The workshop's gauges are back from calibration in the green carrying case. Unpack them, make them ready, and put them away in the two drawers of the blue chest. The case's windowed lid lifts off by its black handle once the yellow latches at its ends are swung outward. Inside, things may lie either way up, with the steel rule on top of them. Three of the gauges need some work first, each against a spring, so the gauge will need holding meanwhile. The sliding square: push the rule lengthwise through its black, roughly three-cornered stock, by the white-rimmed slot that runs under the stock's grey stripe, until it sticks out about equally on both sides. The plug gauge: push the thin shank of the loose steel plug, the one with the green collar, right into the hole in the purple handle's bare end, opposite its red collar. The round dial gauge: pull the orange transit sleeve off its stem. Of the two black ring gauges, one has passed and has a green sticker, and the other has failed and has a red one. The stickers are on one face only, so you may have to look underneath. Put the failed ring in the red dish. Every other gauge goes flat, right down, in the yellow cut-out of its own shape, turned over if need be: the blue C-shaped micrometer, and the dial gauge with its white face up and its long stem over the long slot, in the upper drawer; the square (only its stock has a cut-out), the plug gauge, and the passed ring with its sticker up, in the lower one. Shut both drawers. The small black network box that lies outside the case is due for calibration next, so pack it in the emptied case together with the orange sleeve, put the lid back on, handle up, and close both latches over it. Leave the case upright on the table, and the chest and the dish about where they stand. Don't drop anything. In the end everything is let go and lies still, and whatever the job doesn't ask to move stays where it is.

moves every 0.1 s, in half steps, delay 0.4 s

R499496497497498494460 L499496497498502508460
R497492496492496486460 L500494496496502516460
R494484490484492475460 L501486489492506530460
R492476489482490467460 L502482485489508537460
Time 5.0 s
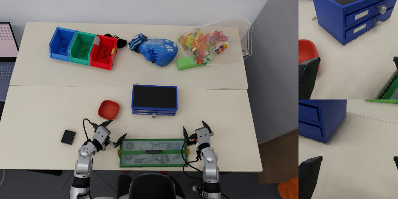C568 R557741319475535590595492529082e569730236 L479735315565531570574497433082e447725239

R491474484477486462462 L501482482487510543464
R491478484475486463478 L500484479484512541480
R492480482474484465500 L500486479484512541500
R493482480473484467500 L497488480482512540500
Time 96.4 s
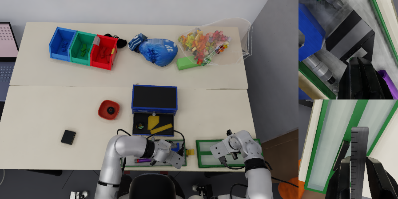C568 R589731290501600502461499592016e588673248 L524750287503600500452501412000e489680285

L500500500500500500500
hold
hold
hold
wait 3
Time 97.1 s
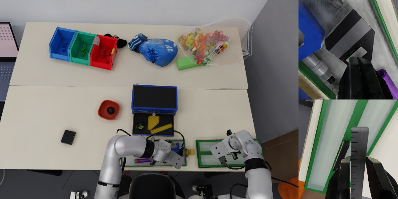C568 R589731290501600502461499592016e588673248 L523750287503600500452502412000e488680285

hold
L502498501
L503496502
L509492500
L514488503500496500500
L513488505
L513492505502490501500
L514496503500488500500
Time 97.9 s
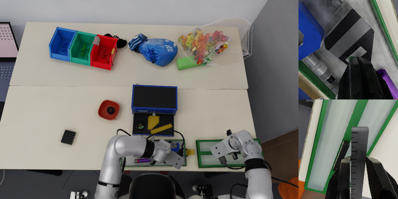C568 R589731290501600502461499592016e588673248 L523750287503600500452501412000e489680284

L517496502500488500500
L516496504500486500500
L517498502500486500500
L514498503500486500500
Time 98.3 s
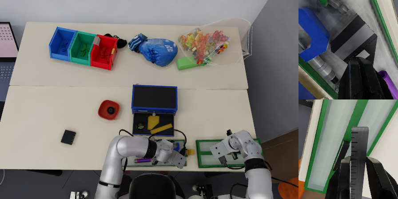C568 R589731290501600502461499592016e588673248 L526749287502600500454501411000e491680284

L514498503500486500500
L514498503500484500500
L515498502500486500500
L514498503500486500500
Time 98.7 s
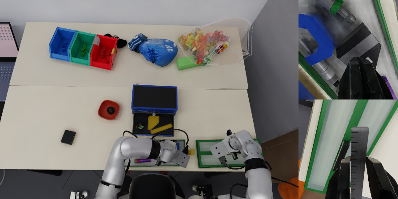C568 R589731290501600502461499592016e588673248 L528749287502600501459502409000e493680283

L515498502500486500500
L514498503500486500500
L514498503499484502500
L514498503499484502500
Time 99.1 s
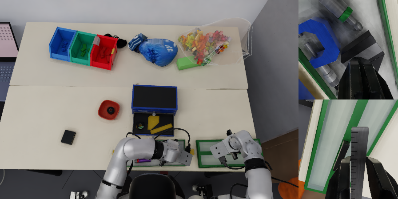C568 R589731290501600502461499592016e588673248 L531749287502600501466502406000e496682282

L512498502500486500500
L514498503500486500500
L514498503500486500500
L512498502500486500500
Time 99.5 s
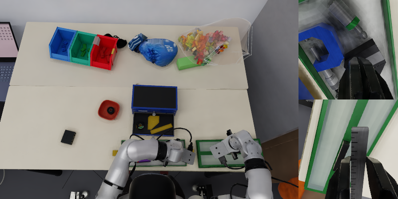C568 R589731290501600502461499592016e588673248 L534749288501600502473502404000e499683281

L507498504500490500500
L503500502500492500500
L502504501
L499506502
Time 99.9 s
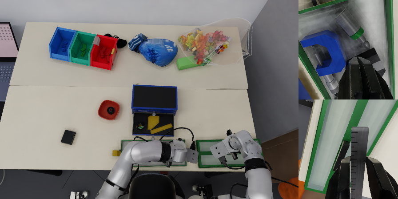C568 R589731290501600502461499592016e588673248 L536749288501600502479502402000e502684280

L499508502
L499510502
L501512503
L500512504
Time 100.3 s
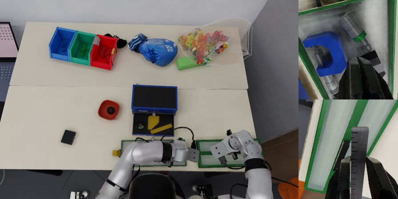C568 R589731290501600502461499592016e588673248 L537749288501600502482503402000e503684279

L499510506
L498510508
L499508506
L499504506
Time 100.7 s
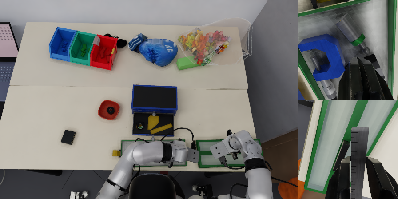C568 R589731290501600502461499592016e588673248 L537751287501600501483501401000e503686279

L499502506
L499500506
L499500506
L497500505
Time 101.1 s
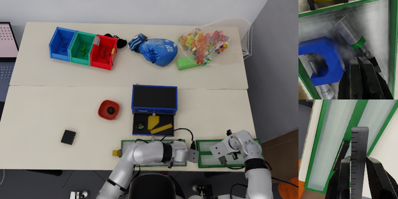C568 R589731290501600502461499592016e588673248 L537752287501600501483501401000e503687279

L497500505
L498500503
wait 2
L497500501
L496500500
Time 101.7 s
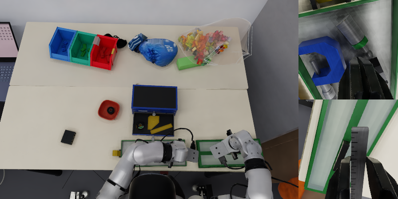C568 R589731290501600502461499592016e588673248 L537752288501600502483502401000e503687279

L493500501
L489500499
L486500497
L486500497
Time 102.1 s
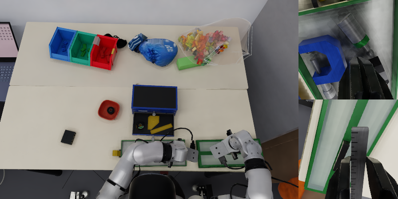C568 R589731290501600502461499592016e588673248 L537752288501600502483502401000e503687279

L488500493
L486502492
L486502492
L486500492
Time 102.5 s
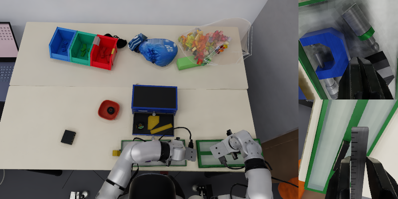C568 R589731290501600502461499592016e588673248 L534752289501600504483504402000e500686280

L493500492
L498500492
L500500491
L500500491
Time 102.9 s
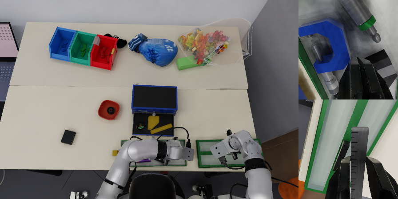C568 R589731290501600502461499592016e588673248 L532752290501600504483504402000e499686281

L500500491
L502500492
L501500494
L500502496
hold
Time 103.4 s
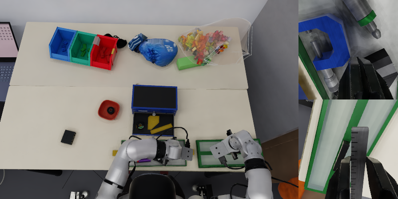C568 R589731290501600502461499592016e588673248 L531752290501600504483504402000e498686282

hold
hold
hold
L503490499
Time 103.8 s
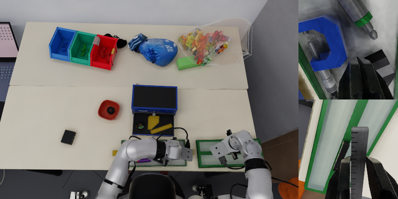C568 R589731290501600502461499592016e588673248 L532752289501600503483503401000e498686282

L503480499
L491468495500514500500
L478462490500524500500
L464460487500536500540
L460464482500542500540
L474478490503532499540
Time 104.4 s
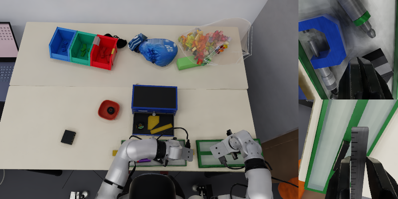C568 R589731290501600502461499592016e588673248 L531750289500600503483503402000e497684282

L488492493502518501524
L500500500502506501511
L501498507
L503498506
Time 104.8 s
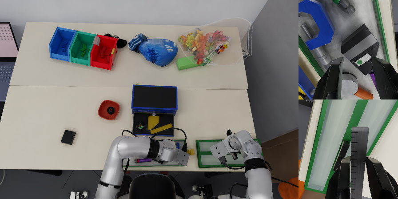C568 R589731290501600502461499592016e588673248 L526744286501600501465501406037e492678283

L502498508
L503498506
L502498505
hold
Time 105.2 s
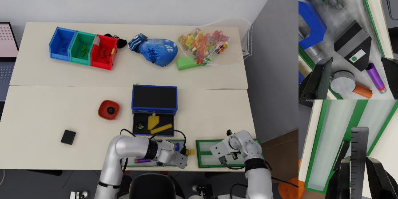C568 R589731290501600502461499592016e588673248 L525744285500600500461500408054e490677283

hold
hold
L500504500
L500508500
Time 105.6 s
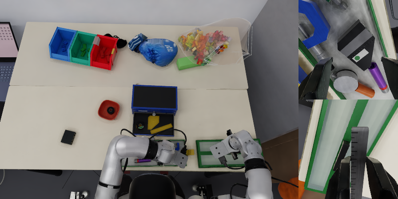C568 R589731290501600502461499592016e588673248 L525743286500600502461502408054e491676283

L500514500
L500518500
L499516502
L499516502
L500516500
L500516500
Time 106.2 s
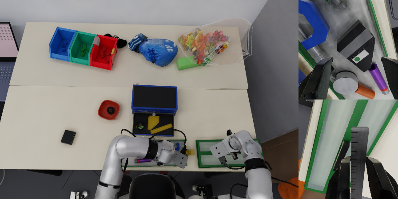C568 R589731290501600502461499592016e588673248 L525745286500600501461501408054e491677284

L500510500
L500508500
L501508498
L501510498
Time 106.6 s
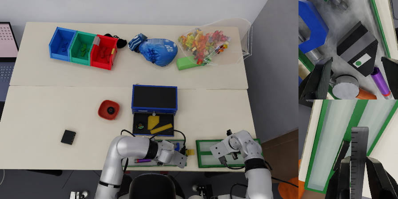C568 R589731290501600502461499592016e588673248 L525747286500600502461501408054e491679284

L500510500
L500512500
L501512498
L501512498
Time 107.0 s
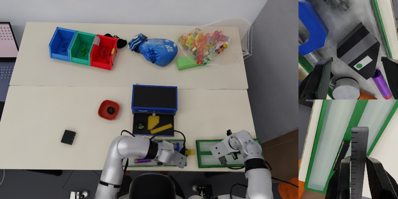C568 R589731290501600502461499592016e588673248 L525748286500600502461502408054e491680284

L500512500
L500514500
L501514498
L501516498
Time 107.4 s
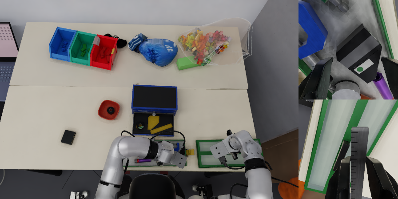C568 R589731290501600502461499592016e588673248 L525750286500600502461502408054e491681284

L499512497
L498506499
hold
hold
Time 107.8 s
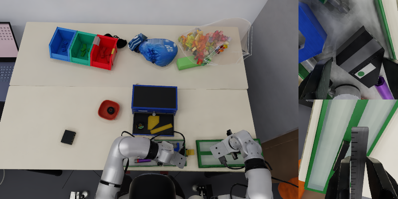C568 R589731290501600502461499592016e588673248 L525752286500600502461502408054e492682284

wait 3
L501502498
L500502500500500500460
L500502500500500500460
L500500500500500500460
L500500500500500500460
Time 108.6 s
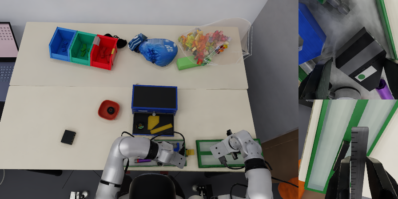C568 R589731290501600502461499592016e588673248 L525753286500600502461502408054e492683284

L501500498500500500460
hold
hold
hold
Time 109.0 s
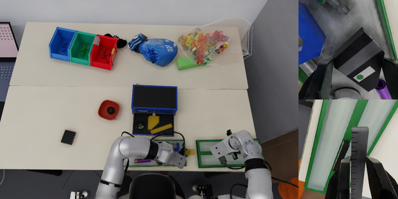C568 R589731290501600502461499592016e588673248 L525753286500600502461502408050e492683284

hold
L501502498498500499514
L500502500498500499505
hold
L499498502
L501498503494500485500
L502498501489500474500
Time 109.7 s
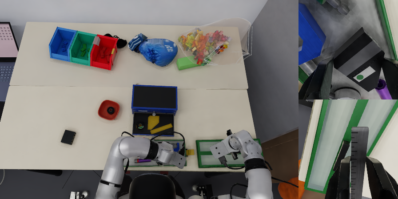C568 R589731290501600502461499592016e588673248 L525753286500600502461502408054e491683284

L504498497485502464500
L513496493485506462500
L513494493484506459500
L514494492484506459500
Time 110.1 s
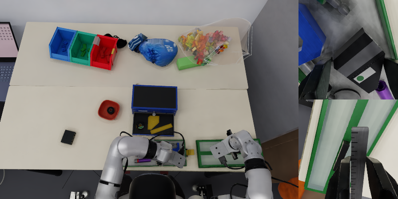C568 R589731290501600502461499592016e588673248 L524753287505600500462501407055e489684285

L512494491487506465500
L509494491489506474500
L508494493494504485500
L506496494498504492500
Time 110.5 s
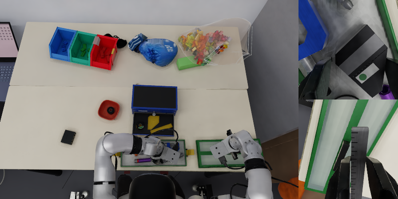C568 R589731290501600502461499592016e588673248 L525754287526596491463501407055e477686286

L506496494499504497460
L505496496499502497460
L502498497499502497460
L502498497499502497460
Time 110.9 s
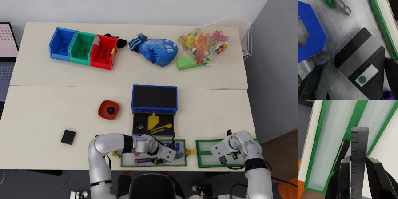C568 R589731290501600502461499592016e588673248 L525753286539591485462501407055e471689286

L502498497498502499460
hold
hold
hold
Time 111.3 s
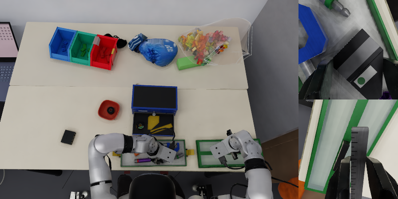C568 R589731290501600502461499592016e588673248 L526753286539591485462501408050e471689286

hold
R488494500501500507490 L502486501
R477486501500500516490 L502476501
R453470502501500530490 L498460503501494494490
